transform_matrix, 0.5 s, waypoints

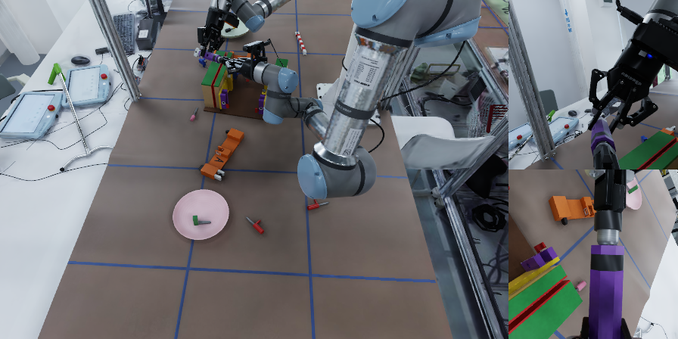R 625 -16 244, 29 63 -72, 58 48 66, 31. L 528 65 272, 75 -62 -21, -66 -73 -18, 11. Camera 377 1112 1026, 3 -58 -82, -100 -4 0
right matrix: -0.759 0.583 0.288 0.625 0.607 0.478 0.635 -0.016 0.233 0.657 -0.717 0.244; gripper: 0.031
left matrix: 0.043 -0.656 0.754 0.528 -0.279 -0.732 -0.621 0.065 0.959 -0.184 -0.214 0.272; gripper: 0.011

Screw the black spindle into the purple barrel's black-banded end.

right matrix: -0.760 0.583 0.288 0.625 0.607 0.478 0.635 -0.016 0.233 0.657 -0.717 0.244; gripper: 0.000
left matrix: 0.489 -0.427 0.761 0.530 0.323 -0.721 -0.613 0.064 0.811 0.545 -0.215 0.271; gripper: 0.000
